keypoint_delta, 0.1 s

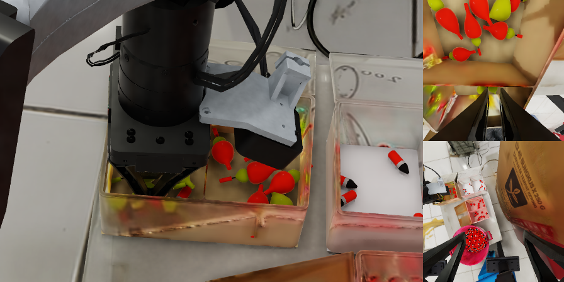R 253 397 213, 15 89 43, 95 -1 -31, 98. L -5 665 446, -5 99 -9, 3 -9 -100, 20. Camera 703, 5 81 58, 100 -6 0

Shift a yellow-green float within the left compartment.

R500500500 L500501500500501505500499496
